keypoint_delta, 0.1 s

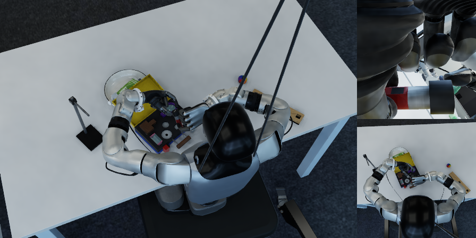R 5 1174 681, -54 84 4, -46 -25 -85, 15, tips -41 78 127, -39 107 127, -32 75 77, -47 78 73, -57 80 60. L -21 1136 705, 80 25 -54, 46 33 83, 38, tips 11 72 133, 10 124 131, 14 82 77, 29 84 75, 42 84 66. Camera 1305, 0 86 51, 100 0 0

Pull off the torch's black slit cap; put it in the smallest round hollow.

R500500500493496487507504513i500500500l500500500 L507501496502501504498498496t500501500l500500500
